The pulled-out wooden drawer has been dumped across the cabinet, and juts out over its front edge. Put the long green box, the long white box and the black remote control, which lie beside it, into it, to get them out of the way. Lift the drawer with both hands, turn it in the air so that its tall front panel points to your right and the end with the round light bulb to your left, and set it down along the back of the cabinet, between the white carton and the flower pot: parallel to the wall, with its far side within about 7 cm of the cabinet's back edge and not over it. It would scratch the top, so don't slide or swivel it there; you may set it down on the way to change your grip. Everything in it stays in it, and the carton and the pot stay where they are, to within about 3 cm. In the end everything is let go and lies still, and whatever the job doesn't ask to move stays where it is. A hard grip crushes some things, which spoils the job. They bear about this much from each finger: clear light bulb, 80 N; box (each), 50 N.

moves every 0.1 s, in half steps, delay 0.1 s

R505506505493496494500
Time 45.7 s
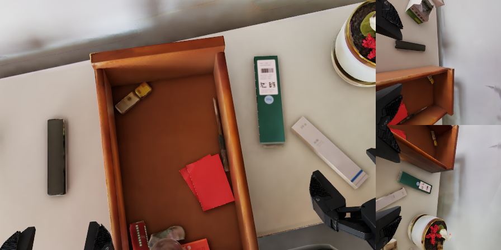C575 R556695288469559574593501538083e603624169 L452694264496559581600495508083e461623135

R508510508486492491500
R514510522481488485494e555540566 L491508514492500500500e453520516
R517516524477484483494e561554594 L481514529484500500500e436544537
R520512531480482481491 L474512552479504501493
R516514528477486483493 L465516562475502501493
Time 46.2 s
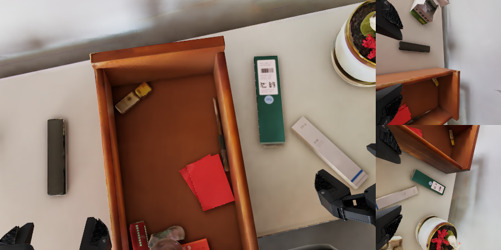C575 R560701290471578556587498548077e610632183 L450699267497569572600496508082e454631143

R511508525487490487500 L469506555484500500494
R508510527488490489495 L469508556485500501492
R511528513477488485500 L466530552475500501495e462566623
R510518521484490488500 L470516551483500502500e462548602
R506520520486490491494 L470518551483500502494
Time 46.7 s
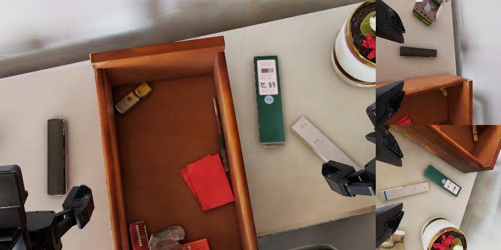C575 R564707294477590538582497558070e615642208 L441706280497583556600498508072e447648170

R509534512479488485495 L471538547476500499495
R509528516483488486500e541486610 L477526546482500500500
R518530520485490486495 L480532543482500500494
R522542519481490483500 L483550537478500499500e461498590
R517544516483490484500 L480550534480500499500
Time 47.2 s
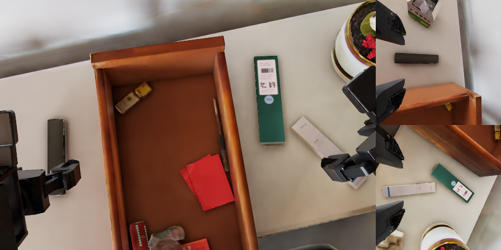C575 R565715296484596521575499566064e620640228 L436716288497592539600499509066e442653190

R511526513492496492500 L489526522490502500500
R503526503493496496500 L495522511494502501500
R502534500491494494500e506482544 L499530506494500501500
R505534505494496492500e508480547 L497532505494500501500e474488517
R507528506495498495500 L499524506494502499500e468486515
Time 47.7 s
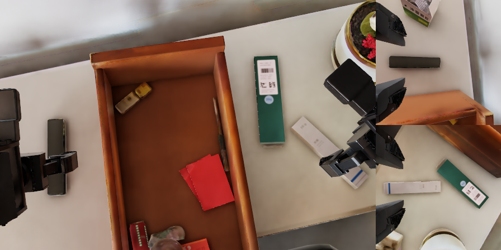C575 R567724298489599512572499569063e621637242 L434724291498595531600500508064e436651201

R504522501495496497500 L493520503
R504518501495496497500 L499516504498500500500
R503514505 L500514500
R501514504498500498500e506482528 L500514502496500501500e481490510
R502514502497498497500e507478532 L499514504e477488513
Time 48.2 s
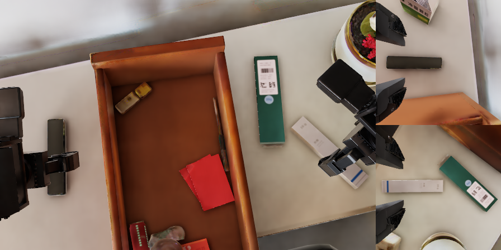C575 R566728297490599509571501570063e621635247 L434728292498596529600500508064e432650203

R509516504497498495500 L495512503
R502510502 L498508502
hold
hold
hold
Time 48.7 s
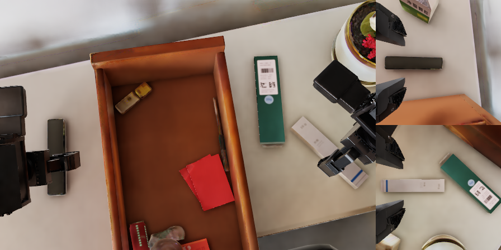C575 R568730298492599508570500571063e621634250 L433730293498596528600500508064e430648205

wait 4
R498518500 L503518507
R497536497 L504536511
R495552493 L505552513498502500500
R495560495 L502558517e493492531
R497550495 L501548515
R499540496e489502512 L500538510
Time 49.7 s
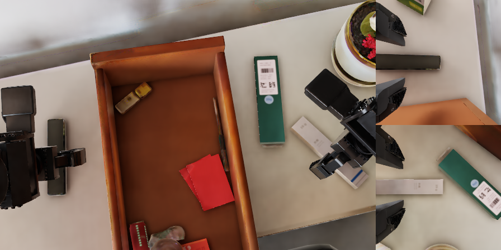C575 R566742298492599507570500571063e618636251 L434742296498596528600500508064e429648208

R500520500500500500460e495498511 L501520504500502500460
R504506499500500498460 L504506501500502500460
R506500501500500498467 L502500500500500500467
R504500501498500500485 L500498502500500500485
R502500498498500500493 L500500500500500500490
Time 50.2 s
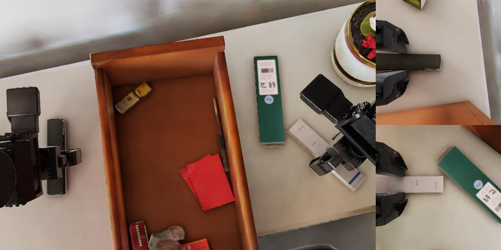C575 R566744298492599507570500571029e617636252 L434744297498596528600500507035e429647210

R504500499500500498493 L500500500500500500490
R502500498500500500494 L500500500500500500490
R498474498500500502504 L500476500
R500448498 L500454500
R492416506502510500500 L499424504
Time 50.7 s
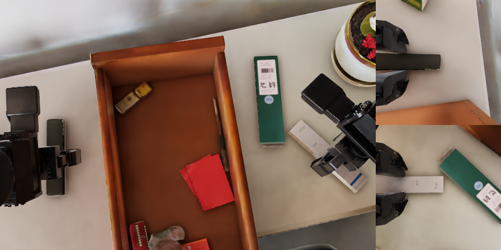C575 R566737297493600507571500570029e617637251 L434738296498596527600500507035e429647210

R480396508500520500500 L498406502
R452398512502522500500 L499396506
R436408512504524501500e457528507 L501396504
R419424506502522502500e469508528 L503398507e474482515
R411430511500522498500 L500396508
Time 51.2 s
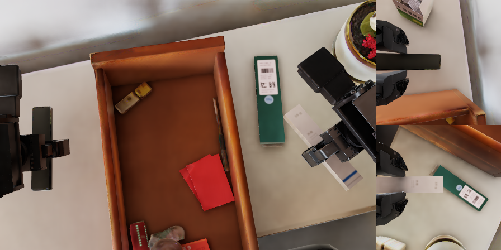C575 R555716298494599509582500557029e612640251 L435715296498596527600500507035e428647210

R419454504500514500500 L493436503
R448478503500506500500e492486533 L499476504e467478501
R469488501e507478532 Le464478496
R476488505502502498500
R479490501 L504502499
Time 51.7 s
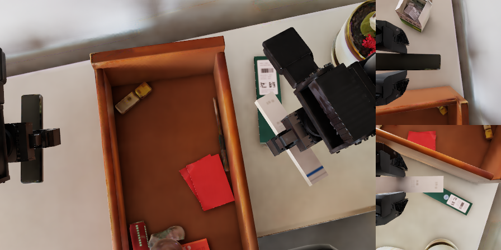C575 R541709298495600509587500550029e609638259 L433707297498596528600500507035e420642211

R481492502e505484522 Le476482497
R483492502500502502500e511476525 Le466476496
R489492504
R485492501502502500500
R484492500
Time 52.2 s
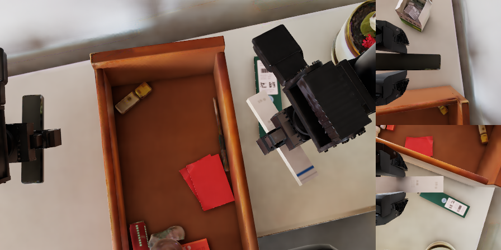C575 R537708299495599509588500548029e609635262 L434707297498596528600500507035e417639211

R486496499e509476525 Le464468498
R494498499e513474525 Le464470498
R505496505 L495500497
hold
hold
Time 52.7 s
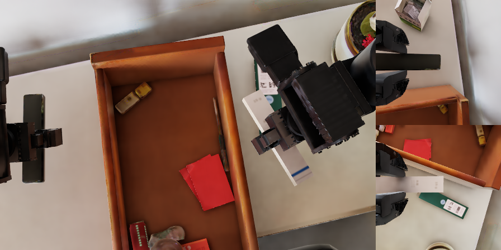C575 R536707298495599509588500548029e610633265 L434707297498596528600500507035e414636211

hold
hold
hold
hold
hold
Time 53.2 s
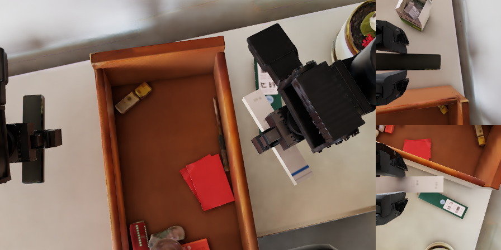C575 R536707298495599509588500548029e609633265 L434707297498596528600500507035e413636211

hold
R476500499500508500500
R453500500500514500500
R431502497498516502500e458508521
R430502501498518500500e455504527 Le484484500
R434500501500516498500 Le481480502
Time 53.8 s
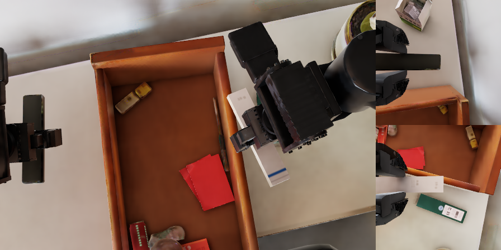C575 R523707299496599509593500536029e600636268 L434707297498596528600500507035e412635211

R431502499500516500500 L497502497
R430504501500518500500e449506517
R434502501500518500500e452498522
R438516502502516500500
R438534500500516500500
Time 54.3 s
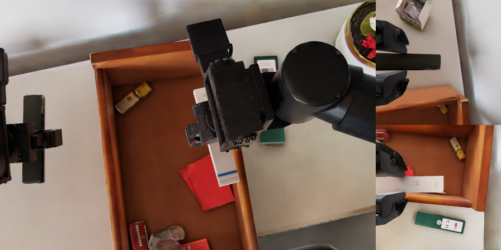C575 R507708299497599511598501522029e589637271 L434707297498596528600500507035e411633211

R448536496498514500500 Le487486503
R472552496498508498500e469496511 Le487486503
R488568497e481492512
R502568502501502496500
R500568500
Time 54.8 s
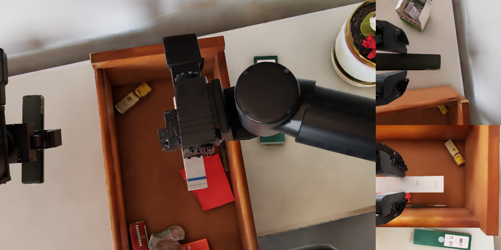C575 R499722299498599510599500515028e580639272 L434707297498596528600500507035e409632211

R500572498
R505562495
R503546495
R501538496
R501526496500500500515
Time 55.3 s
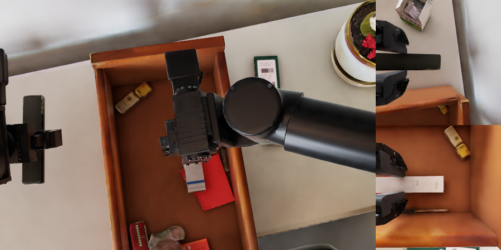C575 R499735299498599510599501514029e576640271 L434707297498596528600500507035e409632211

R501512496500500500515
R498500498500498500511e500492510
R498494498500498500505e502490511 Le493492503
R502466502 L522498501e503502505
R500444500 L545500500500498500490
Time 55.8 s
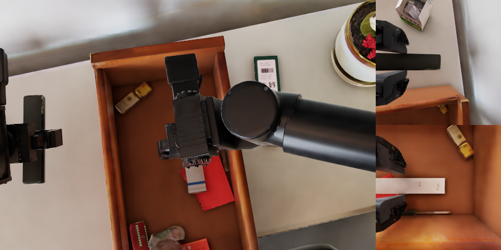C575 R500733298499600510599500515042e577639272 L436707297497596528600501508035e410633211

R493430503 L568502499
R493426505 L569504495498498500490
R495426505 L568502497
R495448503 L552502497
R511454513e524476522 L552504495500498498490
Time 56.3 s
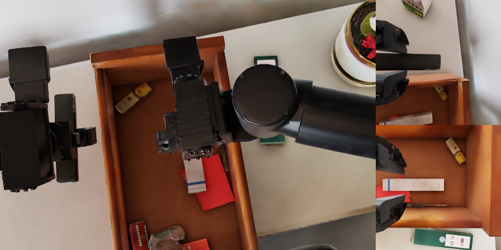C575 R500717298498600509599501515042e583635275 L451706297497596528600500509035e417638213

R531448519500504500500e537466529 L560504497
R538440531 L577504495498498498490
R544462531502502500510 L573502496
R555482537502502500510 L571504496498498500490
R561492540500504500508e548464515 L569504495e523512515
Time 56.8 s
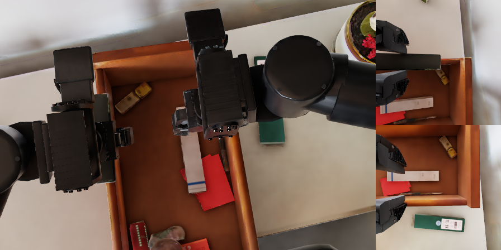C575 R511708305499599510599500513049e591630279 L466707297496596527599500512035e424643215

R537492527e531466517 L548504495e508502512
R542496530502502498508 L541514499500498500490
R550500532502502500507 L547526500
R564500541500504498505 L559532495
R543498528 L541524493
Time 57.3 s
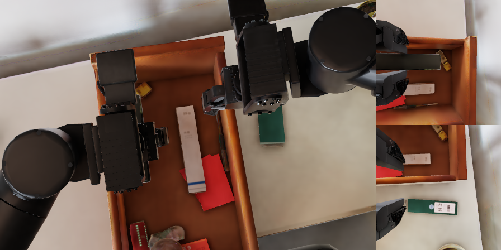C575 R524707313499600510599500510058e601623280 L479711297496596528599500513035e430645218

R540500530502504500507 L520538494
R550504534500504500507e528474502 L507558497e502500500
R566506544500506498505e530470503 L506570493e504502501
R544504531 L501548496
R533530518 L498546498
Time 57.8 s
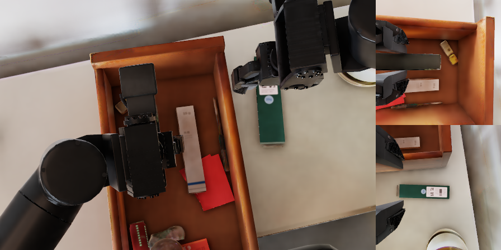C575 R536709322499599510600500507064e606619280 L483723297497596527599500513035e433647218

R529552517500502500500 L500556498
R537560517 L499562496
R523542507 L499542496
R508538500 L501524496
R498540498500502500500 L500514498
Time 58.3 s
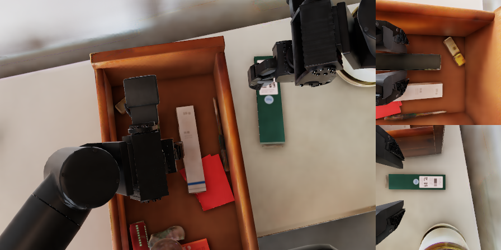C575 R541719326499599511600500505064e606620280 L482733297497596527599500513035e435648219

R499542494 L500514498
R501534496 L500512498
R500526498 L500510498
R500522498 L500508500
R500520498 L498508500
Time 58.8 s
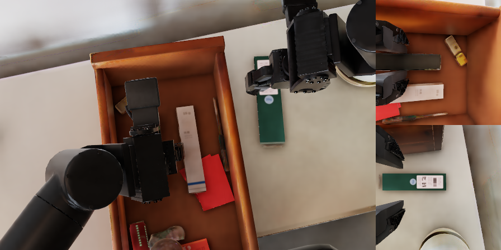C575 R541726325499599511600500504064e603622280 L483735296497596527599500513035e436648219

R500520498 L498506500
R500518498 L500506500
R501518496 L500506500
R499512496 L500506500500498500514
R499506496 L498506500502498500511
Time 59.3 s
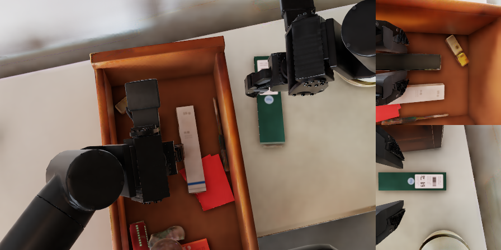C575 R541729325499599510600500504064e602623280 L482736297497596527599500514038e436648219

R498504498 L500504498500500500508
L501504496
L499504496
hold
hold
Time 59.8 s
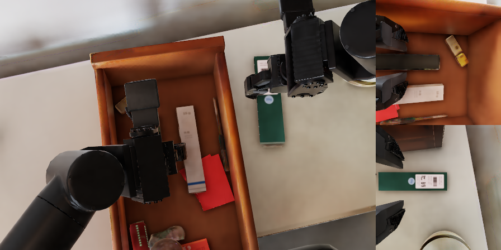C575 R541730325499599510600500504064e600624279 L483737296497596527599500514043e436648219

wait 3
R496518501 L500496500
R490536500 L500492500
R490554498 L498466502
R492564500 L498442502
R500548502 L499430506506500501500
R506530501 L501426504508500502500
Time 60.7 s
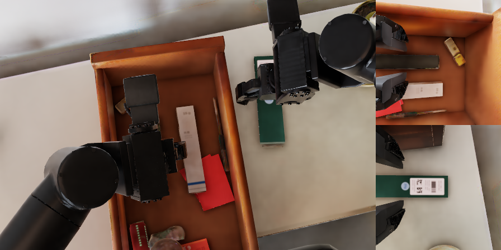C575 R538743325499599511600501505064e593628279 L482725296496596529599500514043e433647218

R507522504 L502426500506500499500
R502516500 L500450500
R500506498500500500473 L491456486504500501500
R502500500500500500473 L487448466506500501500
R502500500500500500478 L487442460506500501500
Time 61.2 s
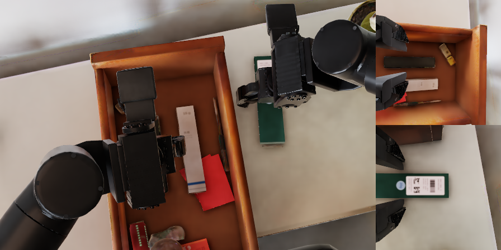C575 R538745325499599511600500505048e591629279 L482712293496594533599500514044e429646213

R502500500500502500490 L481464449
R502500500500502500491 L477482437
R504500501500500500491 L475492431
R504480499 L475496431
R502460500 L474498433
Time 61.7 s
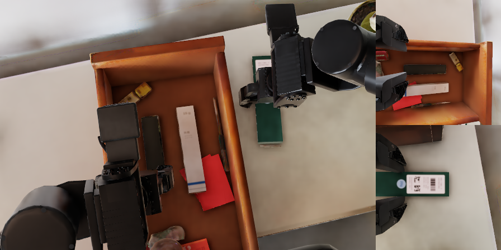C575 R539744325500599511600500505047e592628279 L476707278495594534599500514044e421643200

R497462503 L481500449
R493448505 L485498458
R497432503 L485498460
R494426509e532488495 L483498459
R492424506e528490494 L486498464
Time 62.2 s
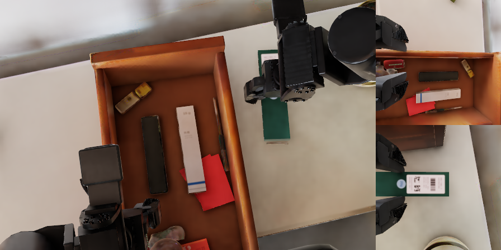C575 R539729325500599510600499504047e600625279 L472707265495594533599500514044e414638189

R493424503 L489498469
R497430503 L490498473
R495456505 L493498484
R497462505 L494498490
R500460502 L495498493
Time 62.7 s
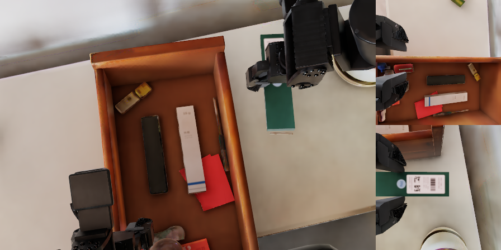C575 R539717324500600510600500505047e605622279 L470707260495594533599500514044e411634185

R498458508 L495498493
R497464505 L497498495
R499472504 L497498497
R499476506 L497498497e490490500
R499478506 L497498497e490490500
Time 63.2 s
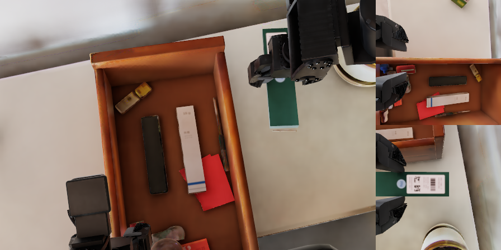C575 R539710325500599510600500505047e607620279 L469707258495594533599500514044e410633183

R499478504
R501482504 L500498500
R501488506 L499498494
R499492504 L498498489
R499494504 L497498493
